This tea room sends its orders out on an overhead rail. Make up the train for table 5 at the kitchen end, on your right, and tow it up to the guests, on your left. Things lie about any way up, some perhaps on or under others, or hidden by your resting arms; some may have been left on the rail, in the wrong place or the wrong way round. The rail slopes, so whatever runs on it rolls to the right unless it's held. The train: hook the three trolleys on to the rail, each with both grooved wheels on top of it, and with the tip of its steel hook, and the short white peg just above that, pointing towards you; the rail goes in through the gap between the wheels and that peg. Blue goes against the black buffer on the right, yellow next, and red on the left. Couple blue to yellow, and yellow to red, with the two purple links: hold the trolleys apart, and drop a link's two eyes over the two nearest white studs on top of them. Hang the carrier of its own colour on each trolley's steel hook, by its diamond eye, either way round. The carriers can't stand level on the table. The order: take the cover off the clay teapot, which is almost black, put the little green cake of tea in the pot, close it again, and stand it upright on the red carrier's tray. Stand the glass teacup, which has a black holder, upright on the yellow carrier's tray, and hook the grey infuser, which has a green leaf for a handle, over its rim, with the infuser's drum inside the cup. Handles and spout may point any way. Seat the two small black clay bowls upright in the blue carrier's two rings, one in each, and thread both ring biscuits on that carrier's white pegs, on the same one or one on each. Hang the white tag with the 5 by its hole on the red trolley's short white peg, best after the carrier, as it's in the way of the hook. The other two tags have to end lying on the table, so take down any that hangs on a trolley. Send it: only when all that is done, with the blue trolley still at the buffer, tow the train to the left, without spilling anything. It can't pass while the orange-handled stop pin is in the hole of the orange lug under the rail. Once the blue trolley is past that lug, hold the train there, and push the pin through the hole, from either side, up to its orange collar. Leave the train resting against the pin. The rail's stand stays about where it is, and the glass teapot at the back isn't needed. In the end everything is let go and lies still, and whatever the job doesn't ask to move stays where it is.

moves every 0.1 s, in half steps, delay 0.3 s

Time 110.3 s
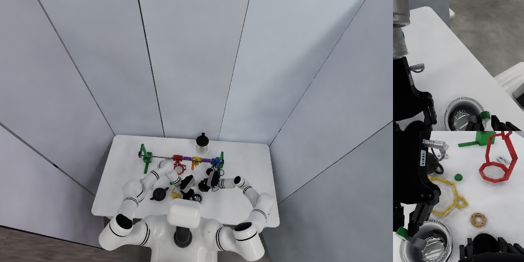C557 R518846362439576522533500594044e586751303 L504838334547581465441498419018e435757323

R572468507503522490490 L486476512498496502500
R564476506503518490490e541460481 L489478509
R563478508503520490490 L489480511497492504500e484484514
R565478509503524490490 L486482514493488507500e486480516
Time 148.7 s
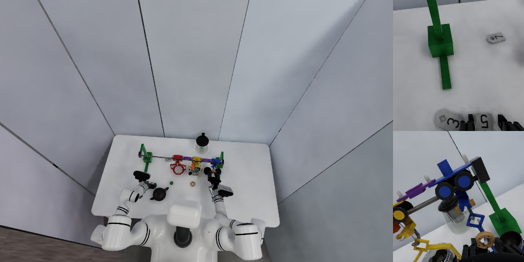C557 R538830378492530595587549492032e576769278 L436849367513586549597500474039e407770277

R499506504 L497510504
R502504502 L498506500498500502460
L500502500498500500460
L500502500500500500473
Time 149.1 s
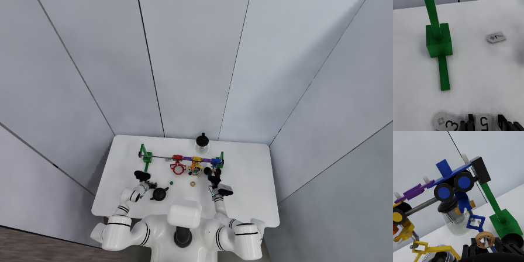C557 R538831380492530595587549492032e575769278 L436851368513586549596500474039e407769279

L496502497500498500474
L496502497500498500474
hold
hold
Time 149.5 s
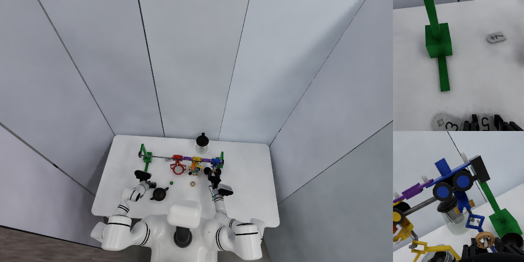C557 R538831380492530595587549491032e575769278 L436851369513586549596500474026e407769279

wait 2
R500500500500500500514 L500490498
R500500500500500500510 L500478498500502502490
R501496490500500500508 L504468503501508504490
R503494480 L506466503503512508490
R504494468500500502500 L514470504506520513490
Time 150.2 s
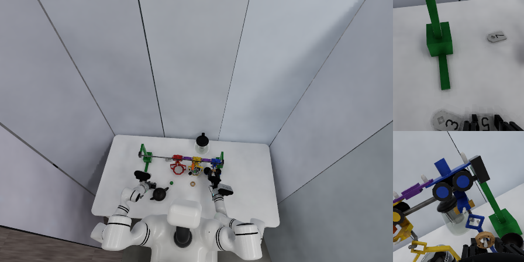C557 R538831380492530595587549491036e575769278 L436850368513587548597500474026e406769279

R503492464497502506500 L516474504508526515490
R499494466492504513500 L518478504508530519490
R496498469487506520500 L518480504507532521490
R493506479484508526509 L522482505507534521490
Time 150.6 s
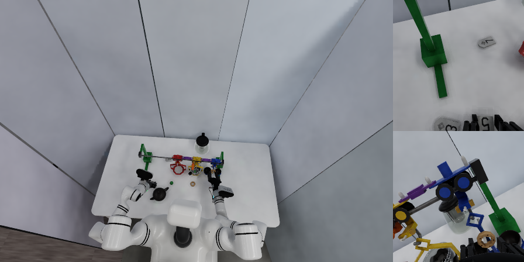C557 R538829375492530595586551492041e577768275 L439844368512586550592509462026e404768280

R489508489482512530509 L518482504509532521490
R485508492480512532506e499502480 L520482505509532521490
R483506492479512534500 L520482505507532521490
R483508490479514534500 L519482507507532521490
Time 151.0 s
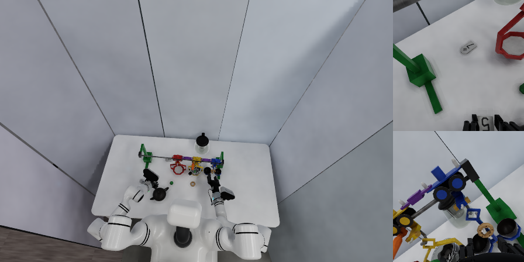C557 R535829371491538592575564481048e579768270 L442840368511585551578525442026e402767283

R481508491481516534500 L520482505507532521490
R481506491482516532500 L520482505507532521490
R479506491480516532500 L520480505509532521490
R481504493480518532500 L520482505509532523490
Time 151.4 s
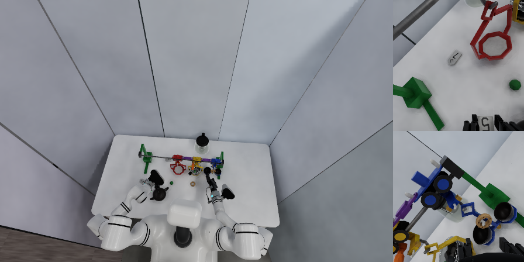C557 R533830370490547588558574467049e579768268 L446838368510584553560537429026e401765286

R480504495480518530500 L520482505507532523490
R478504495480518530500e503498527 L521480507507532521490
R478504495480518528500e502498529 L522480505507532521490
R480502495480518526500 L520482505507530523490
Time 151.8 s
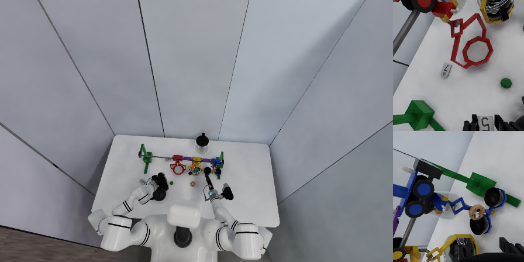C557 R529831369488557581535579450049e578768270 L450835369509583555536548420026e400764291

R481502493480520528500 L520482505507530523490
R477504493480522528500 L522482505507532523490
R479504493478522525500 L522480505507532523490
R475502493478522525500e492498533 L522480505507530523490
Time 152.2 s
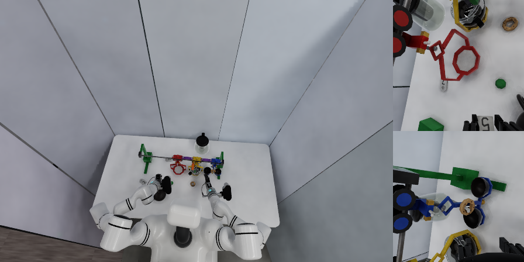C557 R525832368487567573508574434049e577768275 L454831369508582556505556417026e401762298

R475502493480524526500e493498535 L522480505507530523490
R478502495481522524500 L522482505507532523490
R478504495479522521500 L522482505507532523490
R477504493479524521500 L522482505507530523490
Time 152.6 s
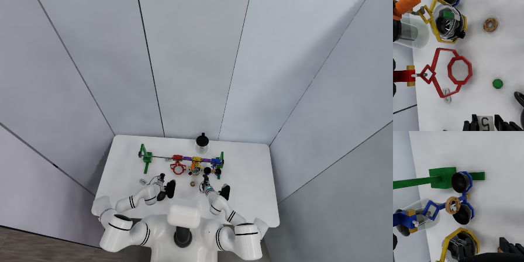C557 R522834366486574566485564425049e575769279 L458828369507581558480558421026e402760304

R475506491479526521500 L524480505507530523490
R477506491477526519500e489492541 L524480503507530525490
R475506491477526519500e493486550 L524482503507530525490
R480502495480524515500 L526482501505530523490
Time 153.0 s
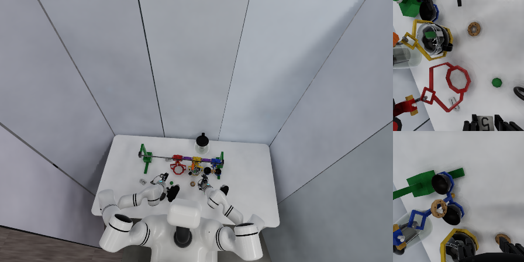C557 R518834366485580558462549422049e571769284 L462825370506580560454555431026e405757311

R483504494480526515500 L524482501505530523490
R477504491478528517500 L524482503505530525490
R475504491478528517500e490482545 L524482503505530525490
R475504491478528515500e497476552 L524482503505530525490
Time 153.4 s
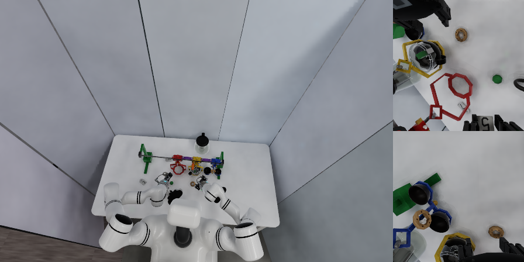C557 R514835365484586548441530425049e568768292 L466822370505578562431547446026e409754318

R484504496481526510500 L522484501505530525490
R484512498483524508500 L522484503505528525490
R476520497483520510500e486484532 L520484503505528525490
R480524501487514506500e496480534 L522482503505528525490
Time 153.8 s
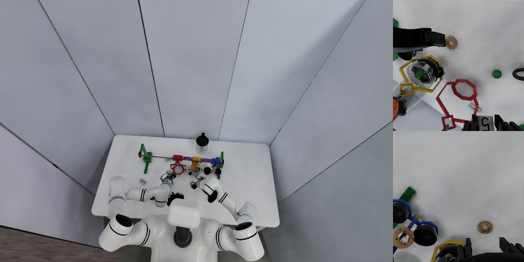C557 R510836363484592536421510440049e564765299 L471818370504577564411532467026e416750325

R489524509496506503500 L522482503505528527490
R494516503 L524484503505528527490
R496506497e508486517 L522484503505528525490
R499502496e513482522 L514490502504516515490
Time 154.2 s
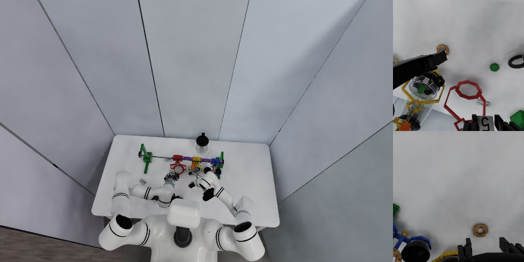C557 R507841364483594530414501449049e561763304 L474815370503576565402515487026e422746330

R505498505 L509494507503512510490
L509496509502512512490
L511494511503512510490
R501502496e508484517 L507496507501506506490e502504498
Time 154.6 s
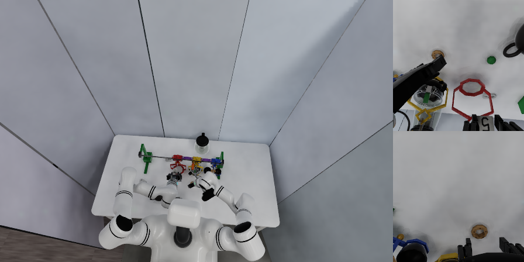C557 R506842364482594530414500449049e562761306 L477813371502575567400503500026e427743333

R501502496e511482522 L503498508500504502490e497508496
R501496506 L503502508500502502490
L502502512
L505500511502504502490
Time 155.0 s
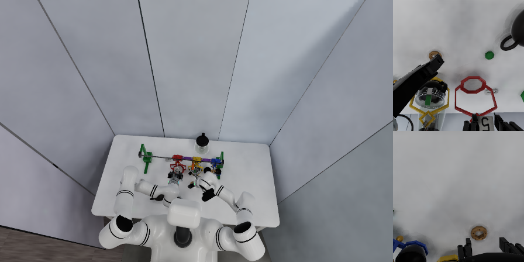C557 R506842363482594529414500449049e563760308 L479813372502574567400497507026e429742334

L503500506
Re504488513 L501498504
Re504488513
hold
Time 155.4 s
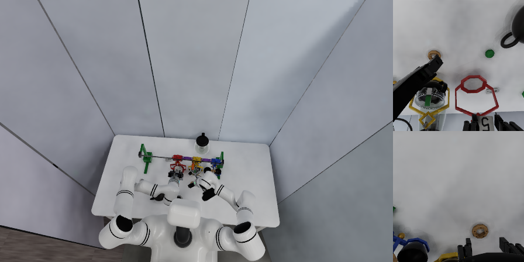C557 R506842364482594530414500449049e564759309 L479813374502574567400495508026e428742334

hold
hold
L501500506
L501502510498500500490
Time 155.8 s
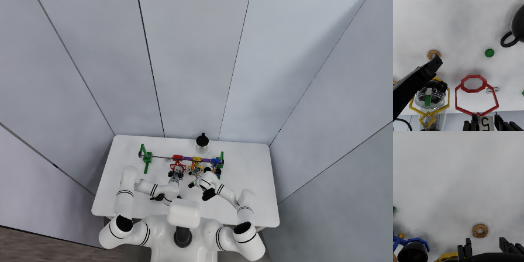C557 R506842364482594530414500449049e564758310 L479813374502574567401495509026e428742334

R500506502498490500500 L500502514
R499514504498480500500 L502500518498498500490
R501520508500474500500 L502502516
R497524508502470500500e506480519 L502502514
R497524510502482500500e498482518 L501504510
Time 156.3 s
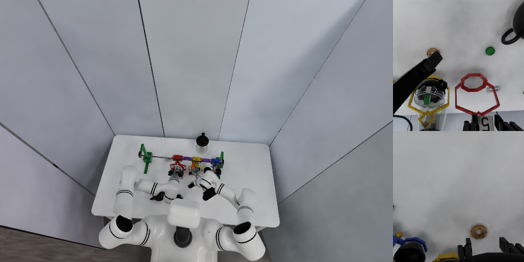C557 R506843364481594528417500444049e565757311 L479813377502574567400495509026e428741334

R498516512500494500500 L501502508
R495514505500496500500 L501502506
R492512501 L499502504
R494510501500496500500 L500500502
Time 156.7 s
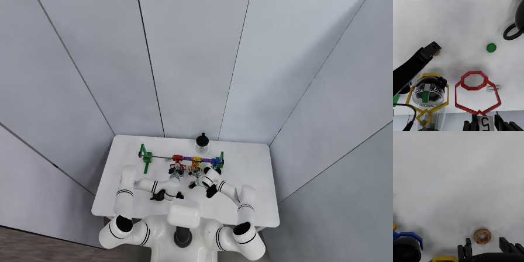C557 R506848366477594525427500432049e565754313 L479814379502575567400495508026e428740335

R494510501 L499502504
R496512501 L501502504
R494512499 L501502504
R496508499 L501502504
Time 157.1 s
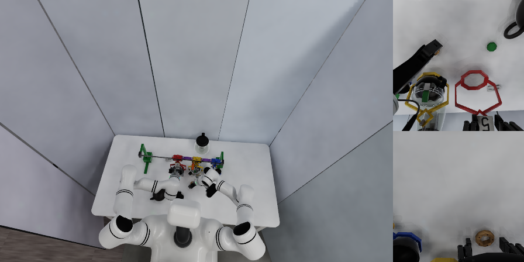C557 R505850367476594525429500430049e563754314 L480814380502575567400495508026e428740335

R496504499500500500460e499492508
R498502500500500500460e501492508
R500498502500500500463
R502500500500500500469
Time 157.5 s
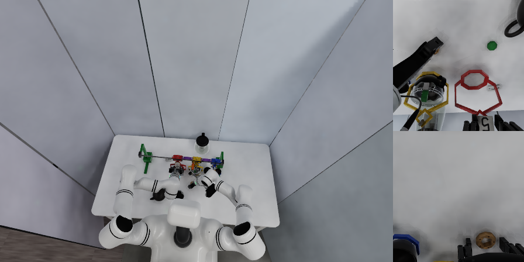C557 R504852367476594525429500430043e562755314 L480815381502575567400495508026e428740335

R502500500500500500469
R502500500500500500469
hold
hold
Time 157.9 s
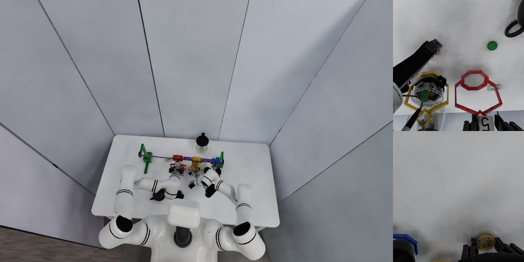C557 R504852367476594525429500430032e562754315 L480815381502575567400495508026e428740335

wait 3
R500490500 L500500500498500500514
R500480500 L500500500498500500509
R506472501506496499490 L499492494500500500507
R512466504512494498490 L500484484
R524472501519490496490 L499478478498498498500
R530478502525486495490 L497476473499496496500
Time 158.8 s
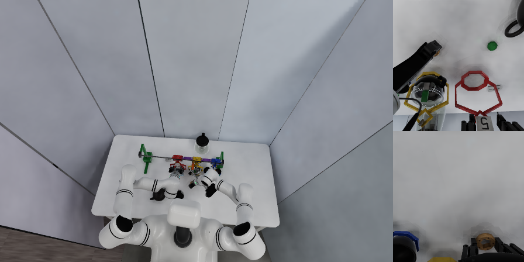C557 R504848367475593526430501429032e565753314 L479814381502575566400495508035e428740335

R534482502529484494490 L495482475495490489500
R534484502531484492490 L493490477494484483500
R536486503531484492490 L486502482491478479490
R534486501532484490490e540510457 L488512484489474476490
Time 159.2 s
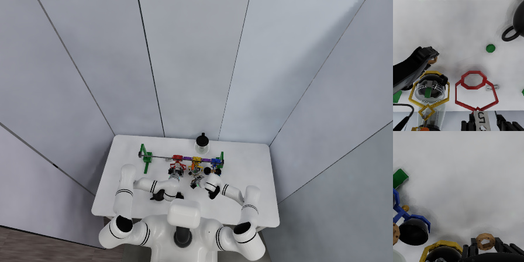C557 R507843366474589537436513424032e572753311 L479810376502576566400498505035e427739335

R534486501532486490490 L488514486489472474494
R530484502534484488490 L490516485489474474500
R532486500532486486490 L488516486487472476500
R531484498532486488490 L488514486487472476500
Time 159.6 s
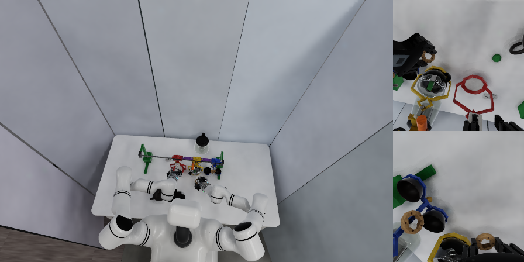C557 R513840367474580553448535422032e581756302 L477810373504579562402514488026e423742333

R531484498532486488490 L490514487487472476500
R533486496532488486490 L488516484487470476500
R533486496532488486490 L488514486487470476500
R531488496530488484490 L490516485487470478500
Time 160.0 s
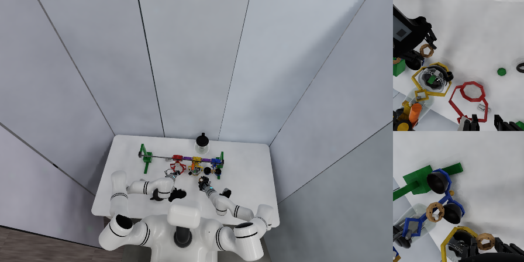C557 R519836367474568569461557428032e586760290 L475813371506583556410530467026e418746329

R531488498530490484490 L490514485487470478500
R529486498532492484490 L490516485487470478500
R529486496533492482490 L490516485487470478500
R527486495533490480490e496502485 L492516485487470480500
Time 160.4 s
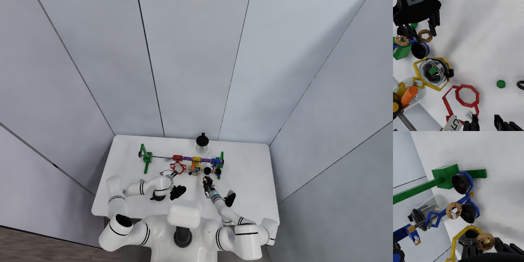C557 R525832367473553580474576441032e587763276 L473816369509586551426540445026e414750324

R526484499533492478490e497502504 L492514485485470480500
R526480503533492478490 L490514485485468480500
R519482511528494484490 L488516486484468482500
R514490516524496487490 L490516485484468482500
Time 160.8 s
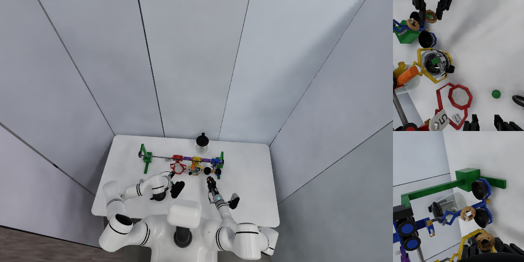C557 R531830366474537589487590459032e585764268 L471819366511589545447544427026e411754319

R507494521517498492490e472516510 L492514485486466482500
R501500522511498495490e475514507 L492516485486468484500
R498502512 L490516485484468484500
R497498506 L488514484484468484500
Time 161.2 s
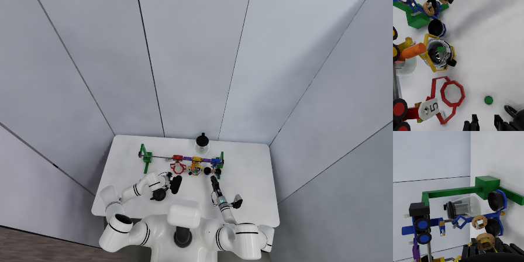C557 R536828368475523594499597476032e583766271 L468821364513591539473541413026e409757315

R497494504 L488516484484468486500
R499496504 L490516485484466486500
R499496504 L490514485482466485500
R499496504 L490514485482466485500
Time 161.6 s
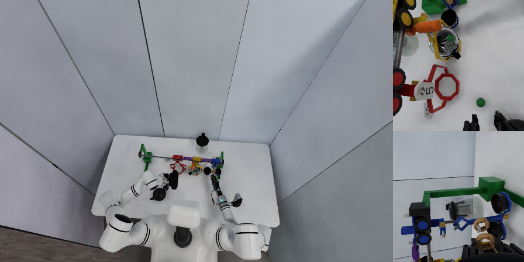C557 R537829370474521594500598478032e580767271 L466824362516593533499533406026e409760310

L490514487483466488500
L492516485483466488500
L492516485483466488500
L490514485483468490500
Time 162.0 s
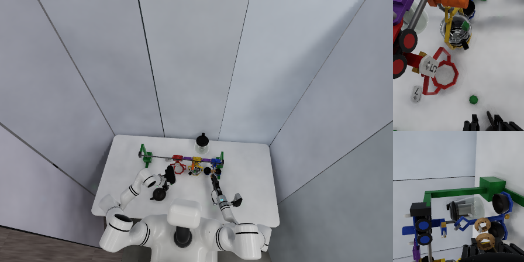C557 R537828370474520594500598479032e580767272 L464826360518595526526521406026e410763307

L494518487485472492500
L497522492489480494500
L501520494491486495500
Re495502491 L502514498495492495500
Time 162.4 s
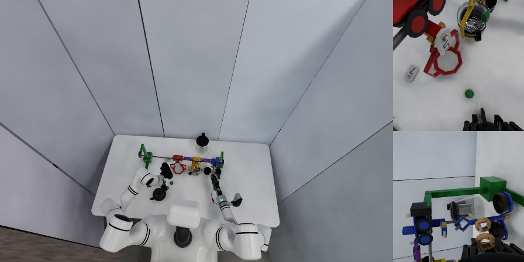C557 R536828370474520594500598479032e580767272 L462830357519596520549508413026e411765305

Re495502489 L504512499498496498500
R499504494 L504512499498496498500
L502512498e496496501
L502512500498496498500e494496503
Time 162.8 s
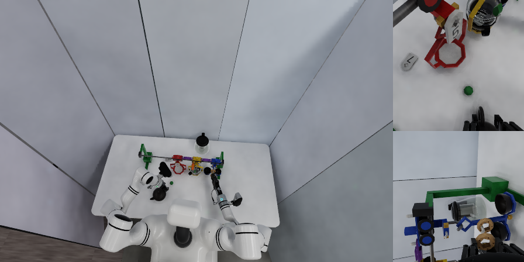C557 R536827371474520595500598480032e580767271 L462833357520597517557502418026e412766304

L500510502
L502504500
hold
hold
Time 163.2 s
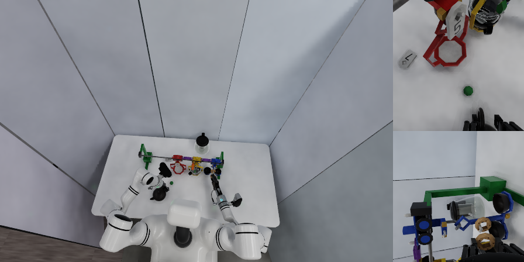C557 R536828370474520594500598479032e580768270 L462836357521596516559501419026e412766304

hold
R503502508502502500490
R506504517506504501490
R501500524 L504514503
R495496526 L507528505
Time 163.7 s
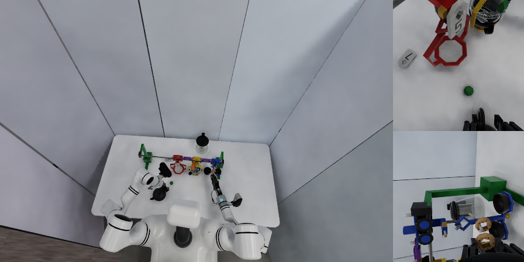C557 R537828370475520595500598479032e579768271 L462836357521596516559501419026e412766303

R498498518 L504522503
R500502512 L504518503
R500502512 L503520504
R500502512 L504520503
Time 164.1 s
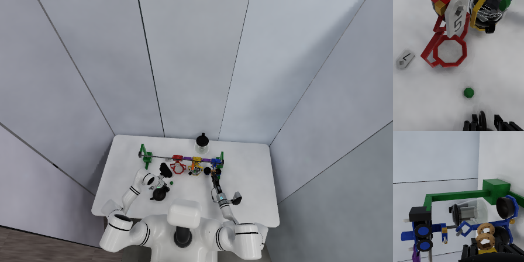C557 R537828374476518595499598482032e576769274 L463839357521596516559500419026e413766303

R501502510 L504516503
R499500510 L502514502e495494507
R499500506 L500508502e491492509
R499502506 L497506504
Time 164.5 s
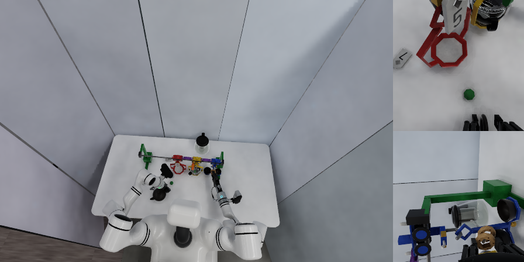C557 R538829376476518595500598482032e576769275 L464843358521596516559500419026e414767303

R501504508 L499508504
R499502510 L502512502
R499500510 L502510502
R499500506 L502506502500498500474
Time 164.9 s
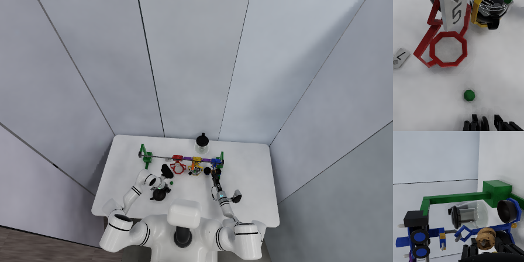C557 R538830377476518595499598481032e575769277 L464845358521596516559500419026e413766304

L500502502500498500474
L500500502500500500485
L500500502500500500492
L500500502500500500492
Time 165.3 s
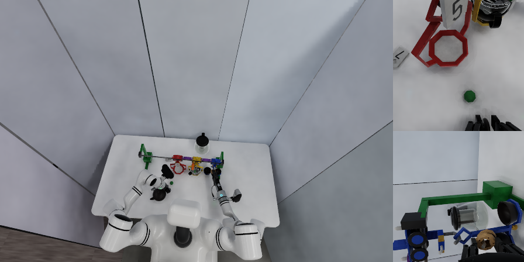C557 R538830378476518595499598481032e574769278 L465846358521596516560500420008e414766304

L500500500500500500492
L500500500
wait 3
R500500500500500500517 L500488500
R500500500500500500517 L500478500
R500500500500500500514 L500472500502508502492
L500470498501516504492
R501498490 L503478496501524508492
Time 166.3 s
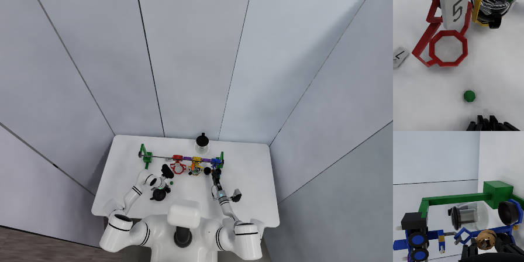C557 R538830378476518595499598482039e574769278 L465845358521596516560500420008e414766304

R505496480 L505486495503530510492
R508496469496500499500 L505492493503536510492
R511494463492500501500 L503496492503538510492
R509500461483500504500 L503498494503536510492
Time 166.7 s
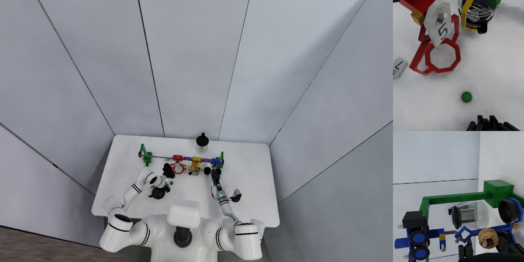C557 R537829377476517595499598482047e575769277 L465840358519597514549503413008e413764307

R509502463477500503500 L503498492503536510492
R502502470469502506479 L503498492501538510492
R495506473463504507479 L503498492501538510492
R495514475463506507486 L503498494501538510492
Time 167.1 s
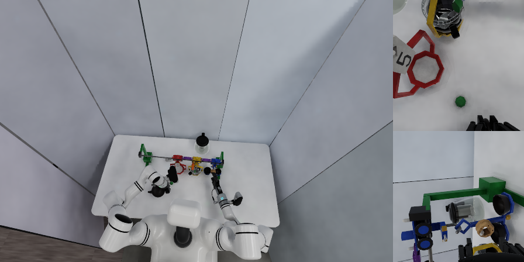C557 R537828371474524594498597475047e581767269 L466840356516598512523508403008e413761312

R490508481476504511500 L501498496501522506492
R480492485480504517500 L501498496501520506492
R487498488481502506500 L499500496499516504492
R492504485471504506500e566462583 L503498496499522504492
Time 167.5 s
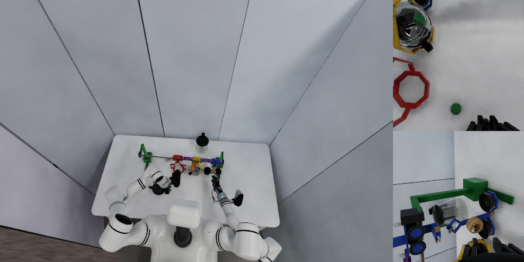C557 R536829367475544587496589454026e584764259 L467839355512599509496509401008e415759316

R488502482465504505500 L501498496501532508492
R487494488465504505500 L505498493499538508492
R486496486463506503500 L503498492499538508492
R482496485463506503500 L503498494499536508492
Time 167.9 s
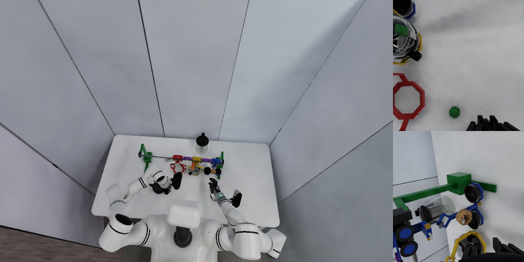C557 R532829363474557578489578439026e591759268 L468839354510599507479509403008e415757318

R478496483463506503500 L503498494499538508492
R480496483464508501500 L503498494499538508492
R478492485466508501500 L503498492497538508492
R476492485466508501500e476444590 L503498492497538508492
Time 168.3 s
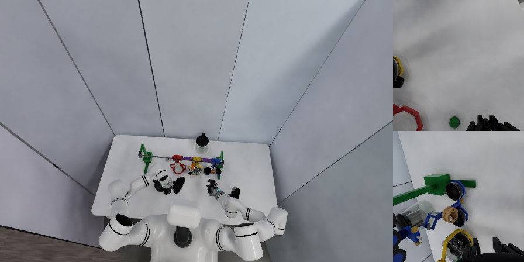C557 R529829359475575561483558421026e596751289 L469839352507600504452507412008e418754322

R480494483464508499500e471442585 L505498493497538506492
R481494487464508497500 L505498493495538505492
R478494485464510499500 L505498493495538505492
R476494483466510498500 L505498493495538505492
